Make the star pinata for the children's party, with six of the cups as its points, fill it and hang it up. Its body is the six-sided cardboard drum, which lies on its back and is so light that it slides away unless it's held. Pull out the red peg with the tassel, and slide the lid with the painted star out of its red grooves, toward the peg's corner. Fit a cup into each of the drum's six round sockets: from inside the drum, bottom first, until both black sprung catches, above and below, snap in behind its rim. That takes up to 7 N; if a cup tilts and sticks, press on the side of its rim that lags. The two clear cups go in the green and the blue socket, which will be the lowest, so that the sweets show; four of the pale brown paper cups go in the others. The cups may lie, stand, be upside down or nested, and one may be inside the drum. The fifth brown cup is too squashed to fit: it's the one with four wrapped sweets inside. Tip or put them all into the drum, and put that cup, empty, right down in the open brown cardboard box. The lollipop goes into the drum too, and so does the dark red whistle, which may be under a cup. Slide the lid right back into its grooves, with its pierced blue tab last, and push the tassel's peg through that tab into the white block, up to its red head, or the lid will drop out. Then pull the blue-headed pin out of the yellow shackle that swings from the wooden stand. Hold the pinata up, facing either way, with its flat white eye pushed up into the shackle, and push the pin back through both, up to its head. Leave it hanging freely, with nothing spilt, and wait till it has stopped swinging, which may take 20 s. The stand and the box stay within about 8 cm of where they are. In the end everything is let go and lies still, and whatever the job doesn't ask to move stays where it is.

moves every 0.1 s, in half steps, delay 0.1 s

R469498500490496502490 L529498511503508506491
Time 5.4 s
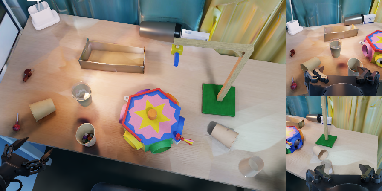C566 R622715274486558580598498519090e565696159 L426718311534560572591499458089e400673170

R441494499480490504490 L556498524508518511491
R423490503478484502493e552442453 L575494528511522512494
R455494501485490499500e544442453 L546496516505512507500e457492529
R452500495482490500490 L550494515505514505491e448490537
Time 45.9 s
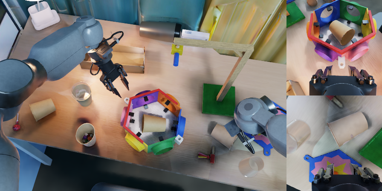C566 R601753334530593520451497587043e623636254 L489749366537587468430504428042e427643317

R427482492490502522493 L520500508516520501508
R427482492490504522493 L522502508518520499508
R429482493492504520500 L524502506518520499506
R427482494492502522500 L521502504516520501500
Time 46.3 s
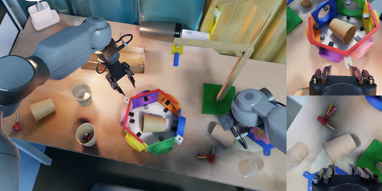C566 R587750331516598512455497589037e623636255 L493749368534591475421513440049e428640318

R427484490490504522500 L522502506516520501500
R431486489490504520500 L524500508516520499500
R431486489490504522494 L522498506516520499505e498498500
R429486489490504522494 L520498506518522499505e496498499
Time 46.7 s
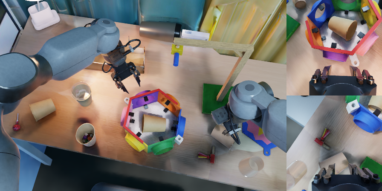C566 R572747329501600505458496591036e622636256 L497750370531594482414519454051e429637318

R433486491490504520500 L525498505516520497500
R429486489490504522500 L521498504514520499500
R426486488490504522500 L522494508516522499500
R430488487490504520500e491500514 L522494506516520499500
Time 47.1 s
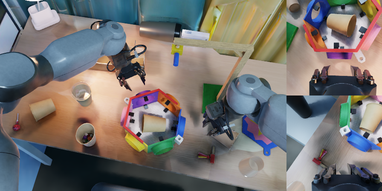C566 R558745326485599498463497593031e621638258 L501749372530595489408525469055e429636318

R430486487490504522500e491500516 L519494504516520499506
R431484491490504522500 L519494504516522499506
R433486493490504520500 L519494504514522497500
R429486489490504520500 L517492503514522497500
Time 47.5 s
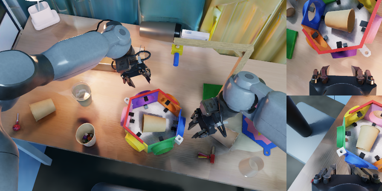C566 R544742323470595491466498594031e619639260 L505748374530595496405529487060e430634318

R426486486490504522500 L515492501514522499500
R430486487490504522500 L516492499512522500500
R460494494494502513500 L518490499514528499500
R486498501 L520486498518532499500
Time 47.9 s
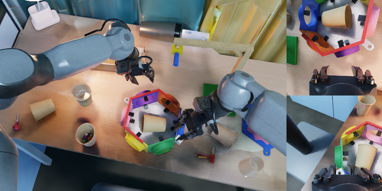C566 R531739320456589485469501595031e617642262 L509747375531595501405531506060e430632318

R496498503 L520484496518534499508
R496498503 L517486495516534499508
R496498503 L515486491515534501506
R496498503 L512486488515536501500e508466500
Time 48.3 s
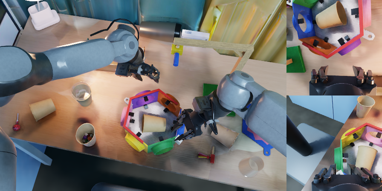C566 R531739320456588485469500595031e617643262 L513744375532594506410529533067e430629319

L511486484515538501506e510460500
L505488483515536503506
L504490477511536502500
L502492471509538502500
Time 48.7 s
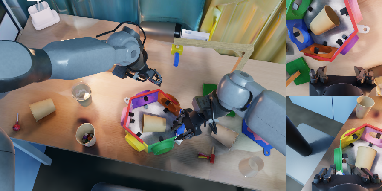C566 R530739320455588485469500595031e617643262 L515741372533594507422523558073e431623319

L498494470509536504500e516456499
Re499490504 L497494464507536505500e524450497
Re499490504 L492498461507540507500
L492500461507538507500
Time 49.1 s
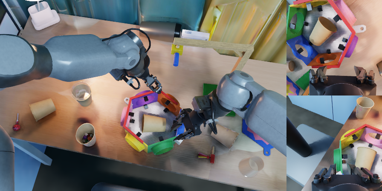C566 R530739320455588485469500595031e617642262 L515739366532595503441517579074e433616318

L495504452503538506500
L496504446503540506500
L492506449503538506500e522470496
L495504444501538506500e524470495
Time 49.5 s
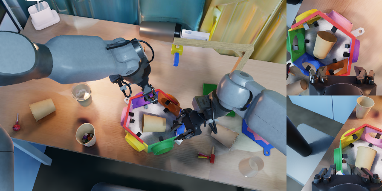C566 R530739320455588485469500595031e617642262 L514740357529596498464512593074e435611318

L492506449502536508500
L493506454501532506500
L495504462501524504500
L496504470500518502500
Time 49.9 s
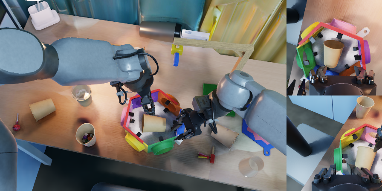C566 R530739320455588485469500595031e617642262 L514741348524597493487510599074e439607317

L497504474500516502500e492506502
L498504478498512502500e488508502
L502504477498510500500
L500504482498508500500
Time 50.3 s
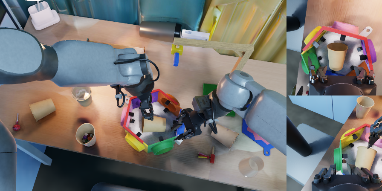C566 R530739320455588485469500595031e617642262 L513741344522597491497510599074e439608317

L499502482498508500500
L497502486500508500500
L497504486500508502500e490508502
L497502486500508502500e490510502
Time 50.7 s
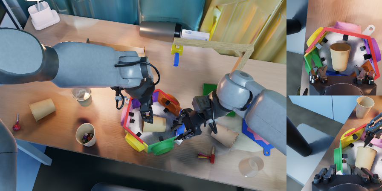C566 R530739320455588485469500595031e617642262 L513742341521597490502510600074e439608317

L502502487
L500502492
L501500494
L501500496
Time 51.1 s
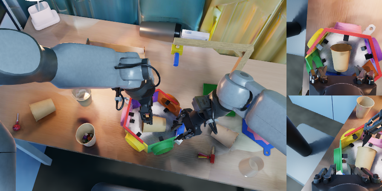C566 R530739320455588485469500595031e617642262 L513742340520597490504510599074e438609317

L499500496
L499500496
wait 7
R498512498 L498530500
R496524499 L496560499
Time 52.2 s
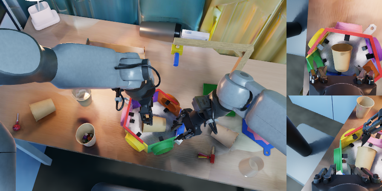C566 R530739321455588486469500595031e617642262 L513743340521597489505510599074e438610318

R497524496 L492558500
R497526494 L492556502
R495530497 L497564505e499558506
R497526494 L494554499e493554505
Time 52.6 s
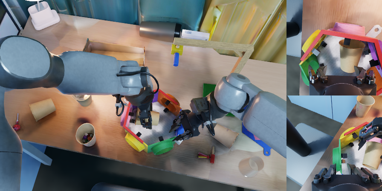C566 R529743321455588486469500595031e616643263 L513754340521597490505510599074e440617319

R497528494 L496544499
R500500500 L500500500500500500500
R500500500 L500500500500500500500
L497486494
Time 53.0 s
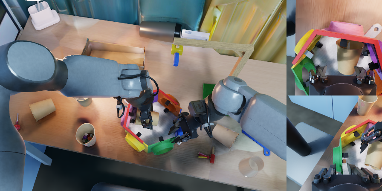C566 R528746320455588485469500595031e615645264 L514757341522597491505508600075e440621319

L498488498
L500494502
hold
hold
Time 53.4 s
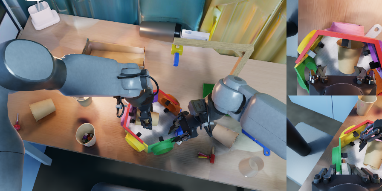C566 R528746320455588485469500595031e615645264 L513756340522597490505509599075e440619319

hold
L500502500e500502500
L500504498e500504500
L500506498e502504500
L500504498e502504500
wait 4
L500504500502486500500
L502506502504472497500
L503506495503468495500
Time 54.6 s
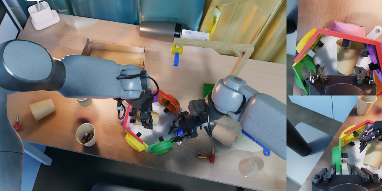C566 R528746320455588485469500595031e615645264 L513757341523597494498507600075e438620319

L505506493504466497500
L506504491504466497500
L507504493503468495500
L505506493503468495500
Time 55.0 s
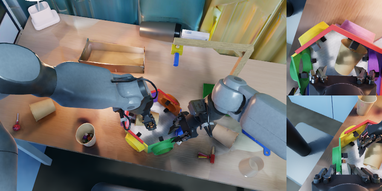C566 R528746320455588485469500595031e615645264 L514758342525597504472504596075e432624319

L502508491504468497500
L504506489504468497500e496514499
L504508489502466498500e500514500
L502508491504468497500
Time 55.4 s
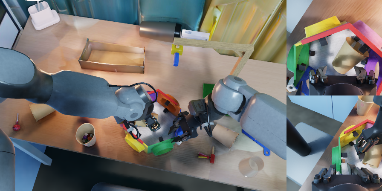C566 R528746320455588485469500595031e615645264 L515758342526596514449501586075e429628318

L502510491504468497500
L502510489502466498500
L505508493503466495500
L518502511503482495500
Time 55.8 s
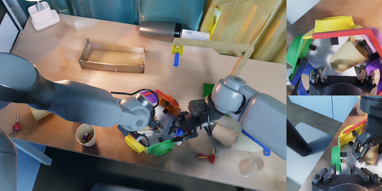C566 R528746320455588485469500595031e615645264 L515760342522595523429500570075e429633318

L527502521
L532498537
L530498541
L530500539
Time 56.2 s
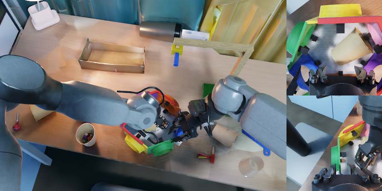C566 R528746320455588485469500595031e615645264 L520760346523594525426500567075e433636319

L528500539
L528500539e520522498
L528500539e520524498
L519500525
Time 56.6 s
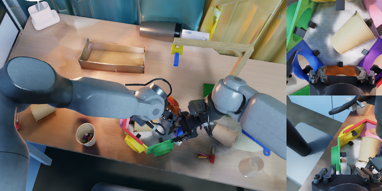C566 R528746320455588485469500595031e615645264 L526761352522594524426500567075e438638319

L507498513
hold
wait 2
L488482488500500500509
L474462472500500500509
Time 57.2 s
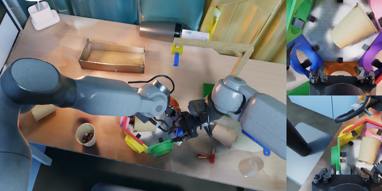C566 R528746320455588485469500595031e615645264 L527760354522594525426500567076e438639319

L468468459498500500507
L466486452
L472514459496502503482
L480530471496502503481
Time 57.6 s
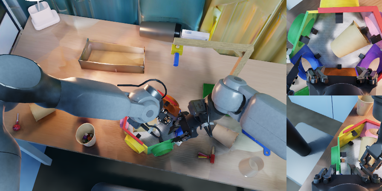C566 R528746320455588485469500595031e615645264 L520756347522595524425500567081e431636318

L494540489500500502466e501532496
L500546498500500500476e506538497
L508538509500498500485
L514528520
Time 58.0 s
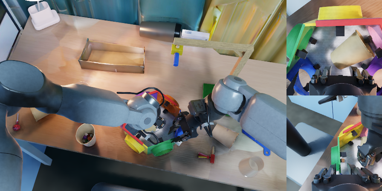C566 R528746320455588485469500595031e615645264 L519764344521595523426500567047e432641318

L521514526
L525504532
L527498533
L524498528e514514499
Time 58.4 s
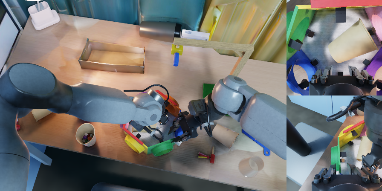C566 R528746320455588485469500595031e615645264 L523767349520595523426500567045e436643318

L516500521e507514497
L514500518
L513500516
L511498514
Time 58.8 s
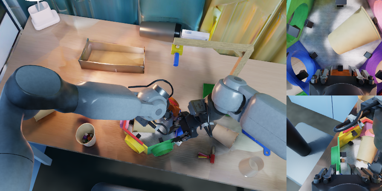C566 R528746320455588485469500595031e615645264 L526767353520595523425500567045e439645318

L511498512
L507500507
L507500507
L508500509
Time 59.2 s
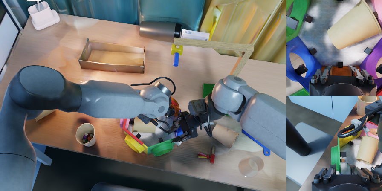C566 R528746320455588485469500595031e615645264 L528767355520595523425500567045e441646318

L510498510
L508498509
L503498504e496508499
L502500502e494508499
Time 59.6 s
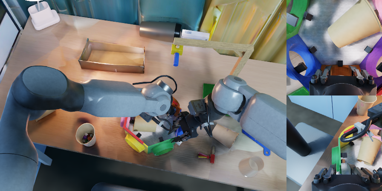C566 R528746320455588485469500595031e615645264 L529767356520595523425500567045e442646318

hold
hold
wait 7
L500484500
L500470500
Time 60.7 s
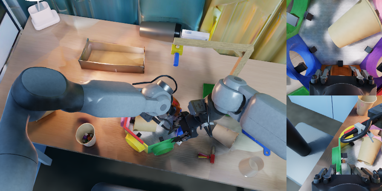C566 R528746320455588485469500595031e615645264 L529767356520595523425500567045e442647317

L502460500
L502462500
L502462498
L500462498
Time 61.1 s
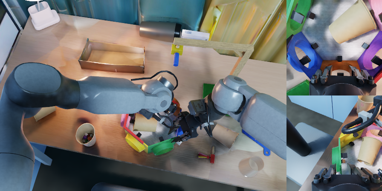C566 R528746320455588485469500595031e615645264 L529760357520595524425499566045e440643318

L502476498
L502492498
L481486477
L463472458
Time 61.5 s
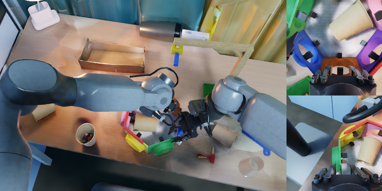C566 R528746320455588485469500595031e615645264 L529756356520595524425499566045e438640318

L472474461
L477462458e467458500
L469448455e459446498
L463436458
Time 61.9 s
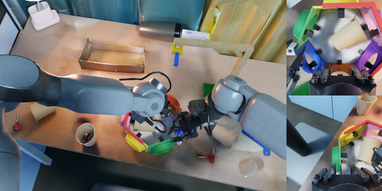C566 R528746320455588485469500595031e615645264 L522749349520595524425500566045e430635318

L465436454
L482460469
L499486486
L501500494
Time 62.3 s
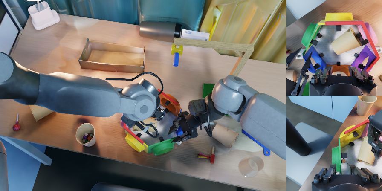C566 R528746320455588485469500595031e615645264 L517739343520595524425499566045e422627317

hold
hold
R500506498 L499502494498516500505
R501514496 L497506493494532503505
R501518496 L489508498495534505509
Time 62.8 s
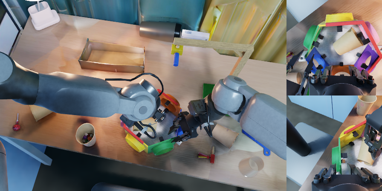C566 R528747320455588485469500595031e615645264 L517740341522595520432500573047e422626317

R501520494500498500500 L489506506497532505507e521454502
R499512494502498500469 L490508502497534507510e531442504
R499506496500498500469 L489506506499534506507
R499502496500500500481 L486508503497534507510
